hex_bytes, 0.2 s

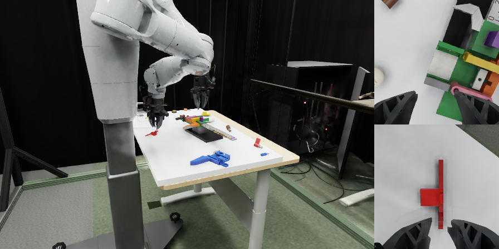R -151 384 1118, -10 99 12, -78 -15 61, 22. L 68 304 1192, 1 100 0, -63 0 -77, 39. Camera 422, 0 32 95, 100 0 0

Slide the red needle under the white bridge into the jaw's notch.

8007FF8B38087F97F3B438008008008008008007F3
